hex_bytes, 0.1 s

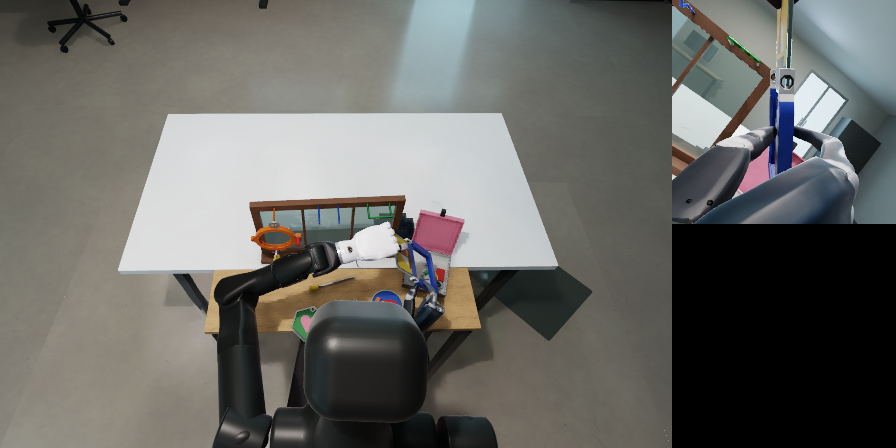R 244 982 470, -7 -32 95, 78 -60 -15, 13, tips 1 94 166, 1 131 180, -12 97 120, -32 101 120, -51 103 118. L 173 880 509, 57 73 37, 79 -62 1, 3, tips -13 116 153, -13 149 158, 5 116 106, 20 117 104, 41 119 104. Camera 1200, 1 83 56, 100 -1 0

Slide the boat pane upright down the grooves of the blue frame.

800800800800800800FFF8008008008008008008008008008008008008008008007F280681A800800800FFF800800800800800800800800800800800800800800800
